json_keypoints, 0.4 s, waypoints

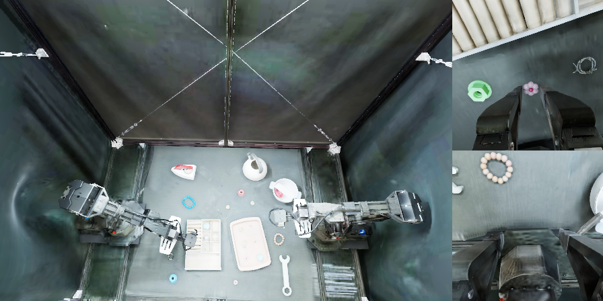R -2 -310 133, 1 -1 -100, 100 2 1, 62. L -61 231 39, 1 2 -100, -98 21 0, 18. Camera -221 12 1251, 44 -1 -90, 2 -100 2
{"right": {"points": [-2.7, -309.0, 253.4, -42.4, -310.9, 133.0, 39.3, -308.9, 133.8]}, "left": {"points": [-62.2, 229.0, 159.2, -79.9, 235.4, 39.1, -42.7, 227.2, 39.3]}}

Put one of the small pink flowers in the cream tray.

{"right": {"points": [-2.6, -308.8, 253.3, -42.3, -310.8, 132.9, 39.5, -308.9, 133.7]}, "left": {"points": [-92.5, 93.0, 180.9, -102.2, 95.3, 60.9, -82.6, 91.0, 60.9]}}
